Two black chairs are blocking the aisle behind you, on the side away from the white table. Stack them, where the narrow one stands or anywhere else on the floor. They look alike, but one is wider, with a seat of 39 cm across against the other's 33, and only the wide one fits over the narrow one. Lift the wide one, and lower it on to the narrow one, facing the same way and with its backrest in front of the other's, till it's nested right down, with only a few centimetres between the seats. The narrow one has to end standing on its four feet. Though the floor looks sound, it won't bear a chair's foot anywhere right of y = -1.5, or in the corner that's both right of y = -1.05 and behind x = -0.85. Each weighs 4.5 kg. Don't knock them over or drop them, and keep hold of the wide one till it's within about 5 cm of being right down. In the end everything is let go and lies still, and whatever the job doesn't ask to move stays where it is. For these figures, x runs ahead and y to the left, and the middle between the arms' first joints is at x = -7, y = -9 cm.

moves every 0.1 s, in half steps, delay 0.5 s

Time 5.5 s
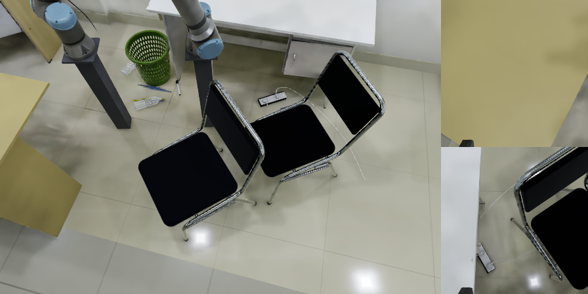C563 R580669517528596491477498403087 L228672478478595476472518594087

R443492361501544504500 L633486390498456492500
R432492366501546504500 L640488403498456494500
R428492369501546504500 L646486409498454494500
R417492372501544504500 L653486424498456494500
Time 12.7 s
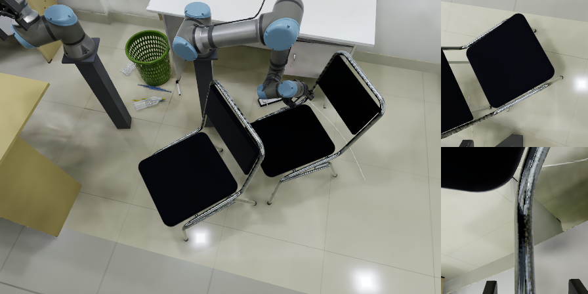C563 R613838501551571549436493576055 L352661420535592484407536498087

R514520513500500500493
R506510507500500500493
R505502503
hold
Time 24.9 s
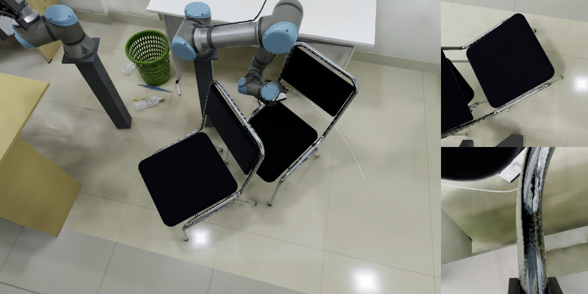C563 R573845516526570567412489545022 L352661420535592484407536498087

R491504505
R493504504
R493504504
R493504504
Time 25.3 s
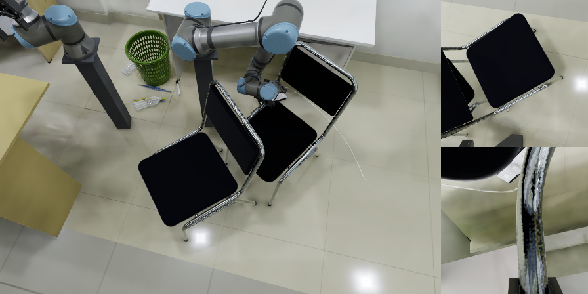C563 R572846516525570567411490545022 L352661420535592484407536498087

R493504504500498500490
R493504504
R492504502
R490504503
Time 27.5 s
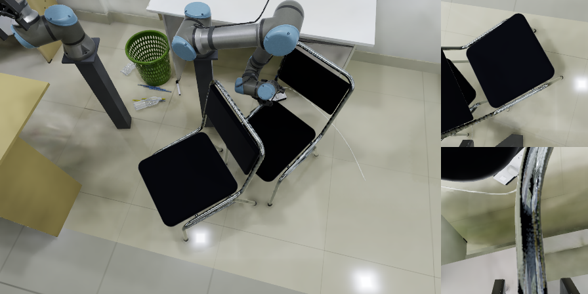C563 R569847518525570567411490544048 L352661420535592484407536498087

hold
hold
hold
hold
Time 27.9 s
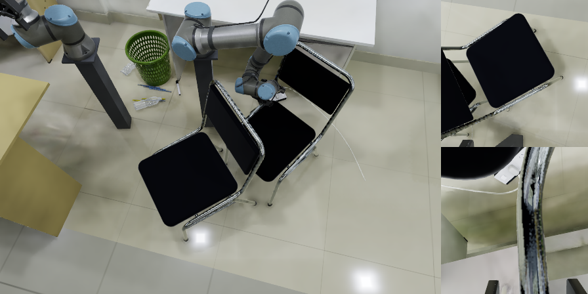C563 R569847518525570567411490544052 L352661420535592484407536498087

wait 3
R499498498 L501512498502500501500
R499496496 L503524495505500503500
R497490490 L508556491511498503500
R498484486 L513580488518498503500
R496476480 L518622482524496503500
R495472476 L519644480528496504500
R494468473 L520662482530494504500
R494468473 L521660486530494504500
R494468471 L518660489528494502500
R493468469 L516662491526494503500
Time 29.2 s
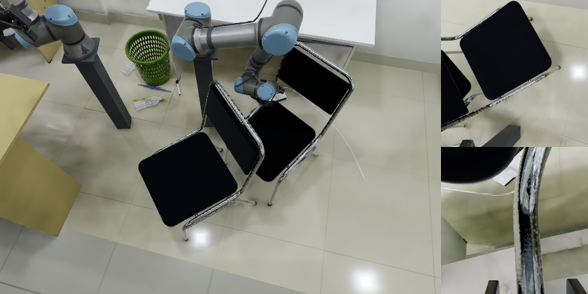C563 R568845516525570567411490544052 L354672418534594492406534500087

R494468464497498497500 L515662494523494502500
R495468460493496498500 L515662496523494502500
R497470449486490496500 L515662500520494498494
R501470439484488494500 L515662502518494499494
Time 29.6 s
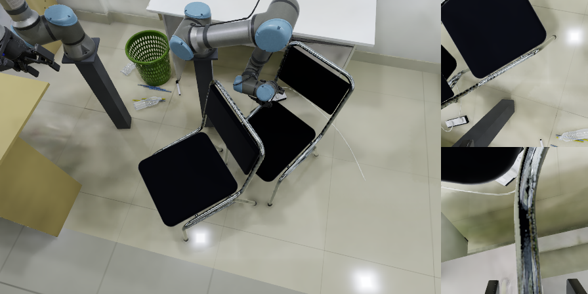C563 R566840511525570567411490544052 L358700415532594510405531503087

R505470430479482492500 L514662504516494497492
R507468425476482490500 L512662507516494497500
R509464422474480489500 L511662509513492494495
R511462422474480489500 L512662511509492495500
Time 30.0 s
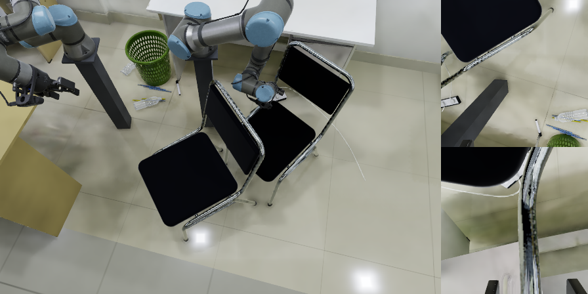C563 R565835505524572565410492542052 L361730414530592525405530504087

R511458422474478489500 L510662514507490494494
R512458419474478489500 L511662516505490494500
R512454419474478489500 L511662518502488491493
R513450417474478489500 L511662518497488490500
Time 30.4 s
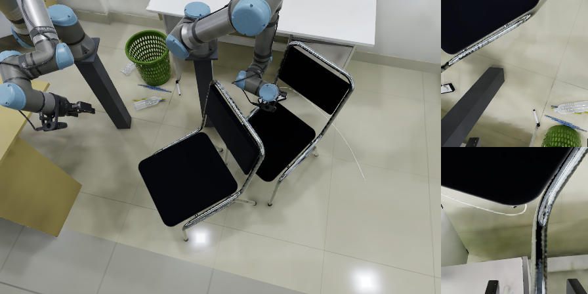C563 R565830493521579558406501533052 L363759415530588536405531503079

R511444416474476491500 L510662520495486489493
R510442414472476491500 L510662520492486488500
R510436412472474491500 L512662521488484487493
R509432410471474492500 L512662521485484486500
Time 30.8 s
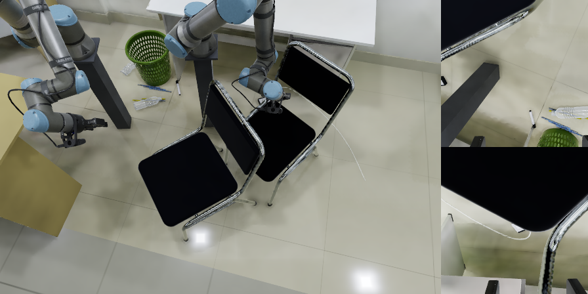C563 R566823479519586547402511519052 L365789417531586541406535499073

R505424405471474492500 L514662521478480483492
R505420403469474492500 L514662519474480483495
R499408396467474493500 L515662516467476480492
R498402392465472496500 L517660514463476480495
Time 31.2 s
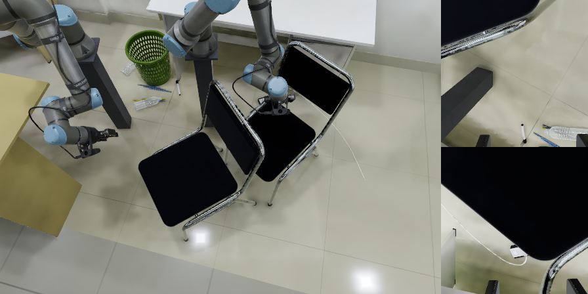C563 R568814464518592535402518502052 L367818420534585540410542489065

R488390387464472498500 L520652511453472476493
R485386386463472500500 L523644508447470476500
R473380385463474502500 L524624503438470474500
R467382387464474504500 L523608500436470475500
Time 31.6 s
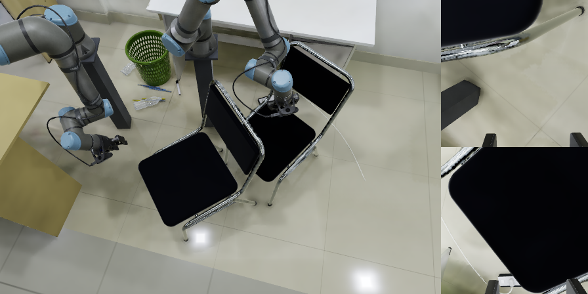C563 R568801447517596520404521481052 L370847423539586532417548472057

R451382389465478510500 L522582498432472474500
R441386392466482512500 L522568496431472477500
R418404397472490517500 L521544494429474477500
R402424401476494519500 L519528492427476478500
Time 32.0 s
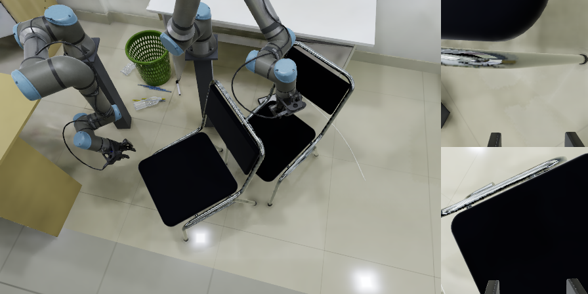C563 R566782426516599501409515461052 L374875425548587513432546444050

R400466427485502521500 L514510492436482481500
R408494448492508517500 L510504493447486484500
R436514475499510511500 L507498494466492491500
R456516486500508508500 L505498496477494494500
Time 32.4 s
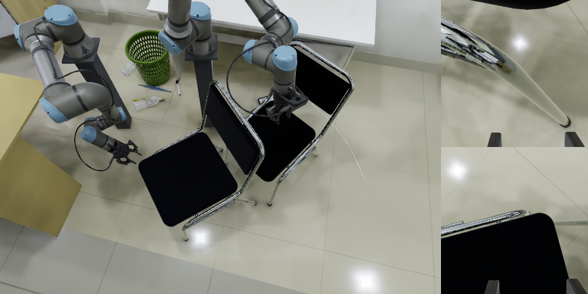C563 R556762407510598482415499447052 L378889424561578487450525417050

R482510497 L501498498491498498500
R491504498
hold
hold
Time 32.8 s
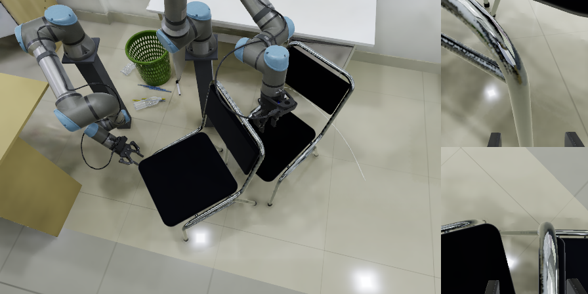C563 R539757394499596473415485449052 L381891422572561467462496408050

hold
R499506498 L506504498
R501514496 L511510495
R500534487 L531522491
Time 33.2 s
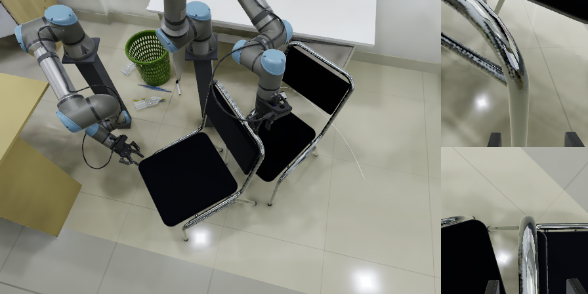C563 R535758393495596473415482451052 L381891422574558465463490408050

R501548481 L543532490500502500500
R500558477 L552536487
R500558479502502499500 L550538485
R499554484502502499491 L544534485500500500493
R500546485500502500491 L537530485500500500493
R501532489498500501484 L526522488500500500487
R498526492500500500492 L521518492500500500493
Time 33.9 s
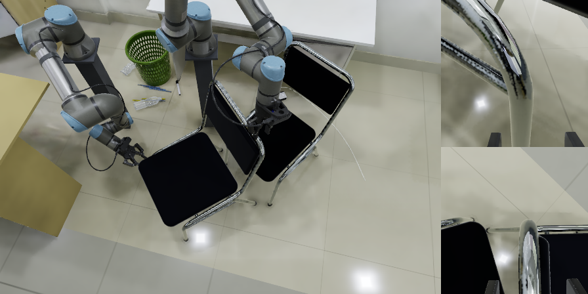C563 R535764390495596473414482451052 L387895420573558464463490408050

R499514496500500500493 L510510497500500500494
R499506498 L504506499
hold
hold
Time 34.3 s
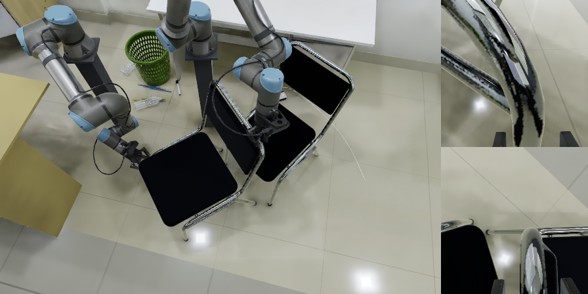C563 R535774387495596474414483452044 L395900417573557464462490408043

hold
R500500500500500500493 L499500502500502500492
R500500500500500500493 L499496502500502500492
R500500500500500500493 L501494502500500500492
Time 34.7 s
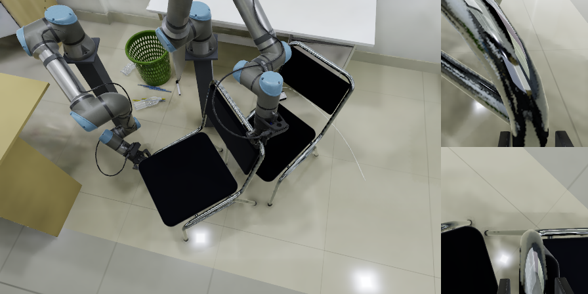C563 R535776387495596474414482452036 L397902416573557464462490408036

L500496500
R500500500500500500493 L501492498500500500494
R500500500500500500493 L501492498500500500494
R500500500500500500494 L501490496500500500494
L503492495
R500500500500500500478 L503492495498500501477
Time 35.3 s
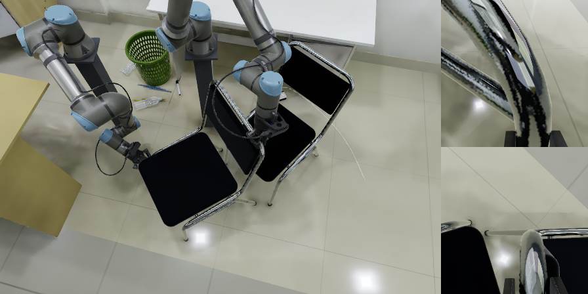C563 R535776387495596474414482452029 L397902417573558464462490408028

R500500500500500500477 L503494495498500501477
R500500500500500500478 L503494495498500499478
L503494495
L503494495
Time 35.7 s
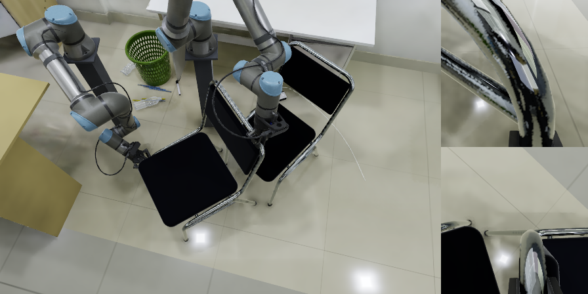C563 R535776387495596474414482452022 L396901417573558464462490408023

L501494498
L501496498
L501496498
L501494498
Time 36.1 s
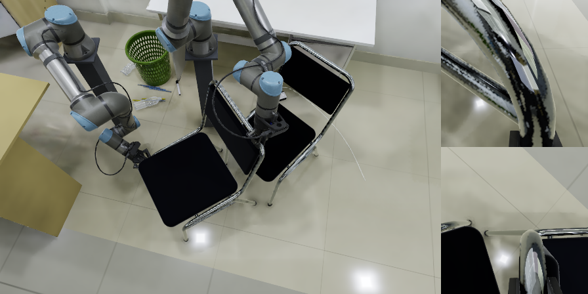C563 R535776387495596474414482452022 L396901417573558464462490408022

L501496498
L501496498
L501496498
L502496499
L502496499
L502496499
L501496498
L501496498
L502496499
L502496499
L502496499
L501496498
L501496498
L502496499
L502496499
L502494499
R500498500 L502494499
L501494498
R500496500 L501494498
R500496500 L501492498
R502494499 L501492498
R502492499 L501490498
R502490499 L501488498
R503488497 L503486497
R503486497 L505484494
R503484495 L505484494
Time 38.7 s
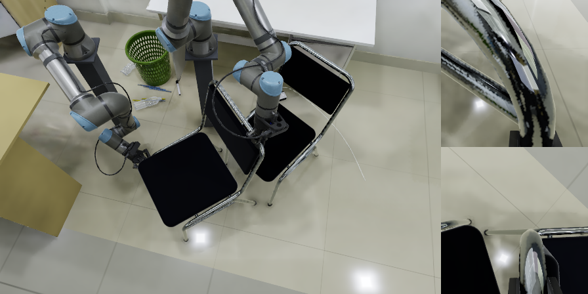C563 R535776387495596474414482452022 L396901417573558464462490408022

R503484495 L507484494
R503484495 L507484494
R505484494 L507484494
R503484495 L507484494
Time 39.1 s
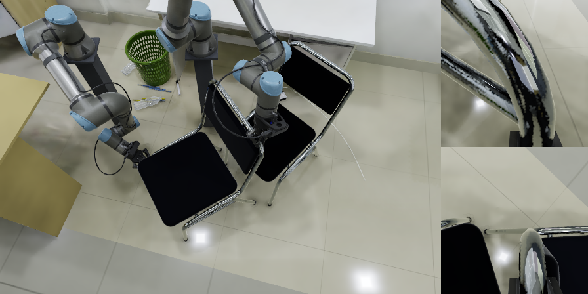C563 R535776387494597475414482452022 L396901417573558464462490408022

R503484495 L507484494
R503484495 L507484494
R503484495 L507482494
R505484494 L507484494
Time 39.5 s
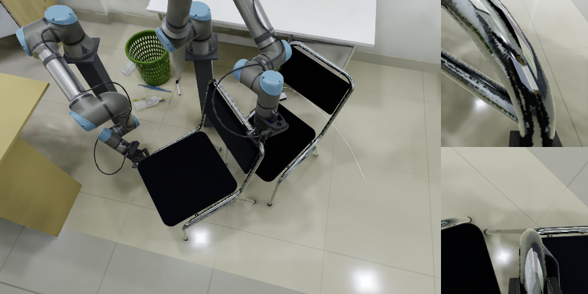C563 R535775387494597475414482452022 L396900417573558464462490408022

R505482494 L507482494
R503484495 L507484494
R502484493 L505484494
R502484493 L507484494
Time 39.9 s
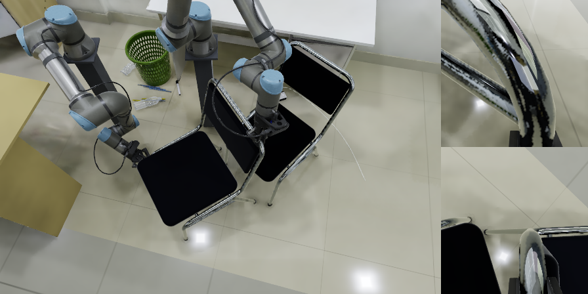C563 R535774387494597475414482452022 L396899417573558464462490408022

R502484493 L507484494
R503482495 L507484494
R503482495 L507484494
R503482495 L507482496
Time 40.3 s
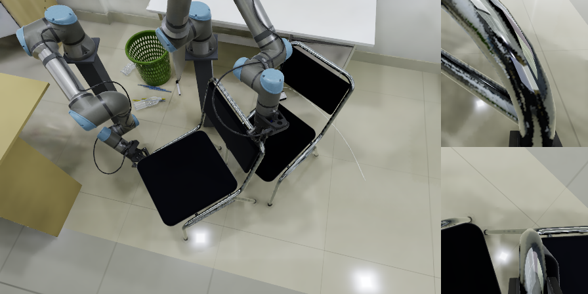C563 R535773387494597475414482452022 L396898417573558464462490408022

R503482495 L507482496
R503480495 L507480494
R503478495 L507478494
R503476495 L507478494
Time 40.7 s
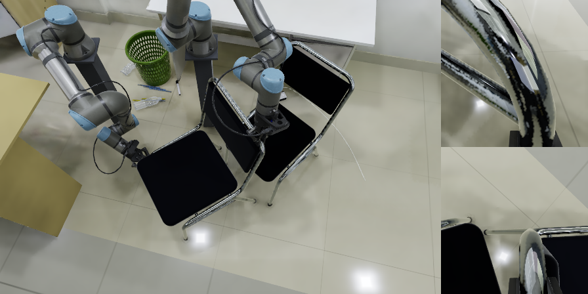C563 R535772387494597475414482452022 L396897417573558464462490408022

R503476495 L507478496
R502476493 L507478494
R504478493 L505478496
R504478493 L505478494
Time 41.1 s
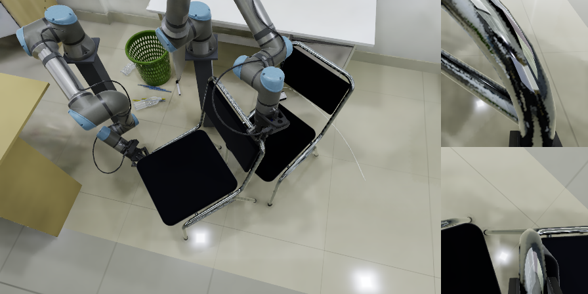C563 R535771387494597475414482452022 L396895417573558464462490408022

R503476495 L505478496
R503476495 L507480494
R503478495 L507482496
R505482494 L507484494
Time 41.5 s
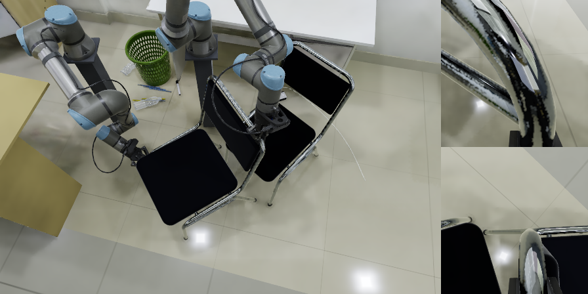C563 R535769387494597475414482452022 L396893417573558464462490408022

R503482495 L505484496
R503484495 L505486494
R502484493 L505486496
R502486493 L507488494
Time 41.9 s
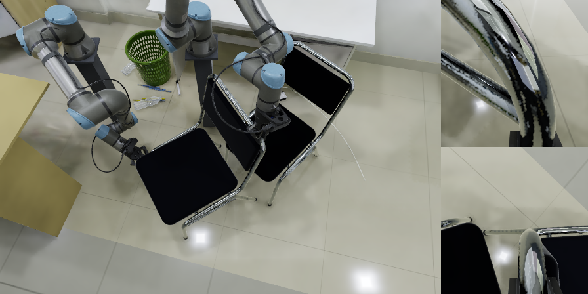C563 R535767387494597475414482452022 L396891417573558464462490408022

R502486493 L507488496
R503488495 L507490494
R503488495 L505492496
R503490495 L505492494
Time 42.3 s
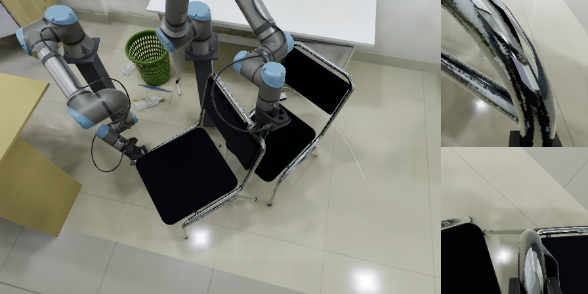C563 R535766388494597475414482452022 L396890417573558464462490408022

R503494495 L505492496
R503494495 L503494497
R501496498 L503496497
R501496498 L501496498
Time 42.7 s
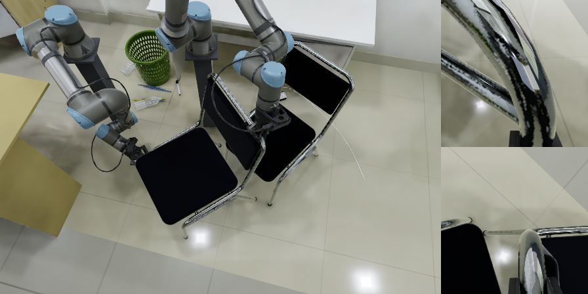C563 R535765387494597475414482452022 L396890417573558464462490408022

hold
hold
hold
hold
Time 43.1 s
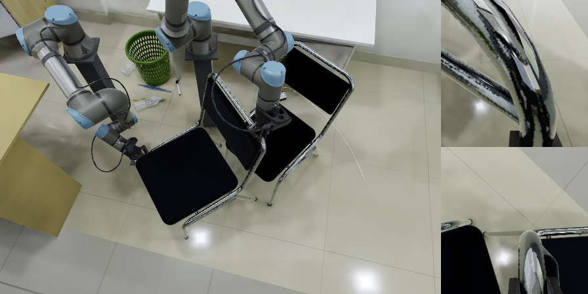C563 R535764387495596474414482452022 L396889417573558464462490408022

R500498500 L500496500
R500494500 L500494500
R498488501 L500488500
R498484501 L499484498
R496476499 L498476499
R495470497 L495470497500502500490
R495466497 L495466497
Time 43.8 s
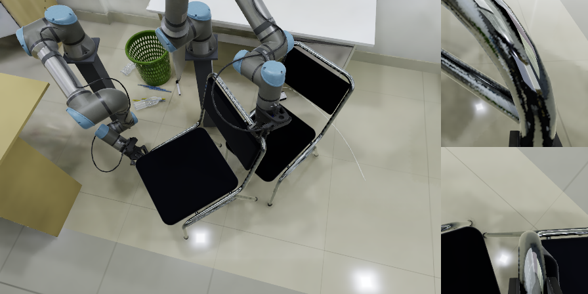C563 R535764387495596474414482452022 L396888416573557464462490408022

R495468497 L494468495
R495468497498500501490 L494468495
R493468498 L495468497498502501490
R496478499 L498478499
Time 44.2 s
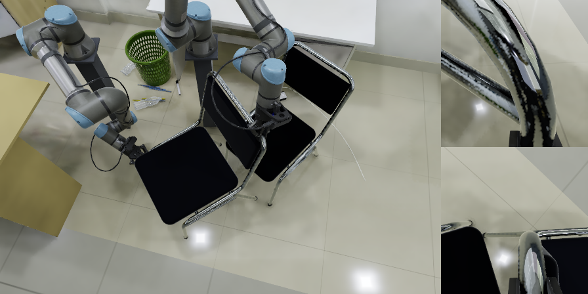C563 R535760387495596474414482452022 L396885416573557464462490408022

R496478499 L498480499
R495476497500502500490 L495478497
R493468496 L493468496
R493468496 L493468496
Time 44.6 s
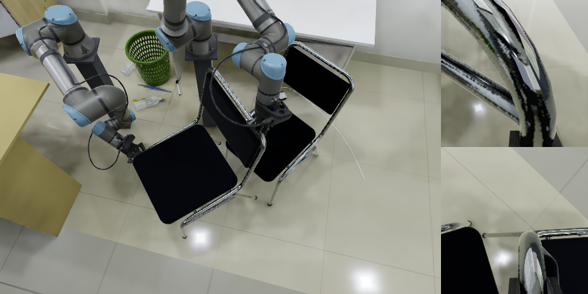C563 R534754386495596473414482453022 L395879416573557463461490408022

R493468496 L493468496
R493466496498500501490 L494468495498500501490
R495478497 L497478497
R495478497 L497480497
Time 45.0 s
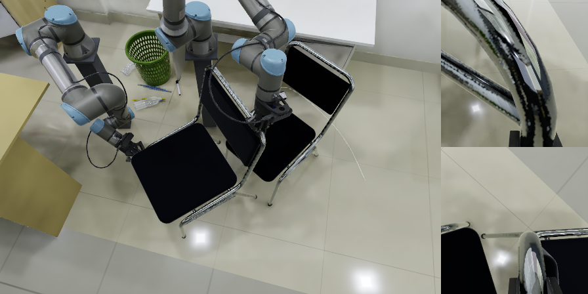C563 R533750386494596473414482453022 L394875415573557462461489409022

R495478497 L495476497
R493468498500502500490 L493468496498502501490
R491468498 L493468496
R491468496 L492468494
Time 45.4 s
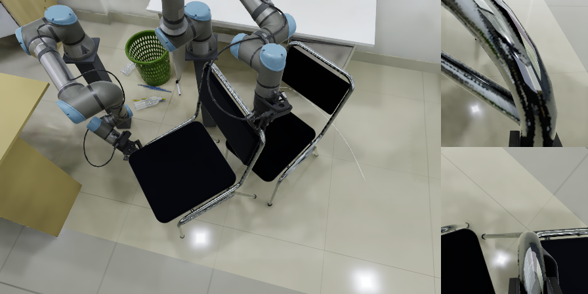C563 R532744385494596472413481453022 L393869415573557462461488409022

R493468496498500501490 L493468496
R495478497 L495480497
R496480499 L497480497
R493476498 L495478497
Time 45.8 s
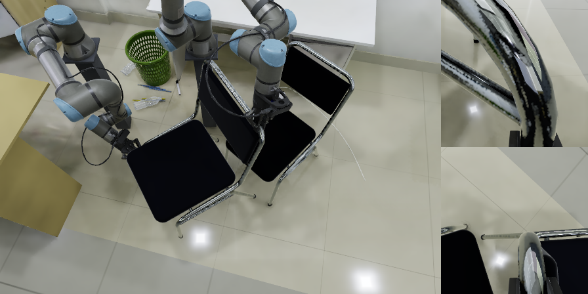C563 R531740385494596472413481454022 L392864414572557461460487409022

R493468496 L493468496
R491468496 L493470496
R493468498 L494470495
R491468498 L494470495
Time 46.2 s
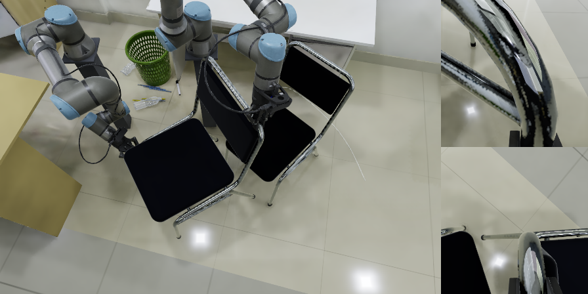C563 R530735384494596471413481454022 L391859413572557460460487409022

R495478497 L495480497
R493480498 L496480499
R496478499 L496478499
R493470498 L495470497
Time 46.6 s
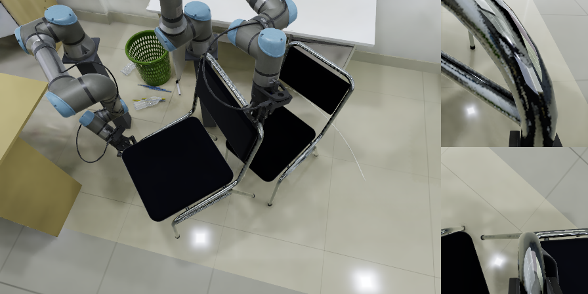C563 R529729383494595471413480454022 L390854412572556460460487409022

R493468498 L494468495
R493468498 L495468497
R493468498 L495468497
R496478499 L498480499
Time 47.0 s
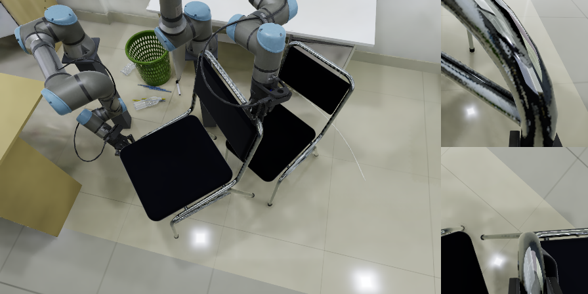C563 R528725383494595471413480454022 L389850412572557460460487409022

R496478499 L498480499
R496476501 L498476499
R496468499 L498468499
R496468499 L497468497
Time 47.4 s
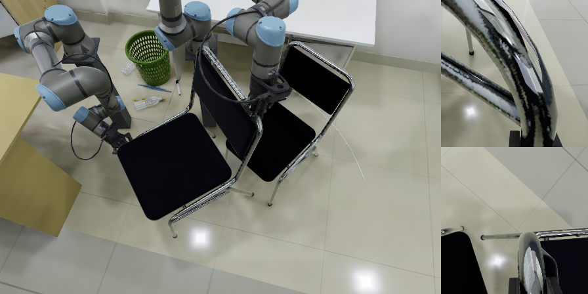C563 R527719383494595471413480454022 L388844411572557460460487409022

R495468497 L498468499
R494468500 L497468497
R496478499 L498480499
R496480501 L498480501
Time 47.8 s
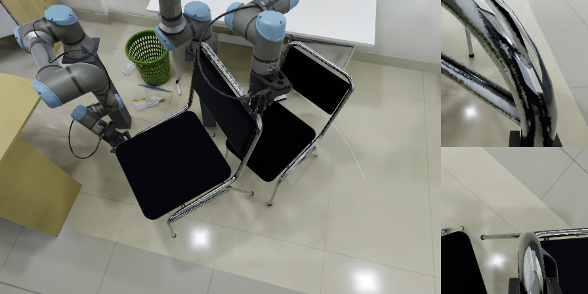C563 R526714383494595471413480454022 L387839411572557460460487409022

R498478499 L498476501
R498470499 L498468501
R498468499 L499468498
R496468501 L500468500
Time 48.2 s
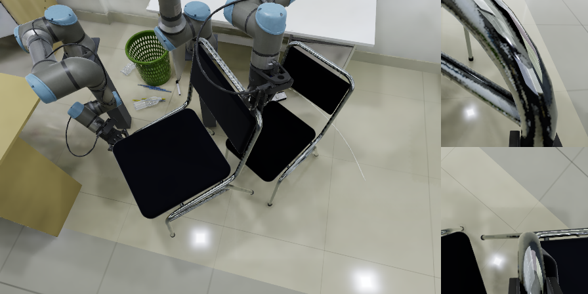C563 R526709382494595471413480454022 L387834411572557460460487409022

R496468501 L499468498
R496478501 L500480500
R498480499 L500480500
R498476499 L500476500
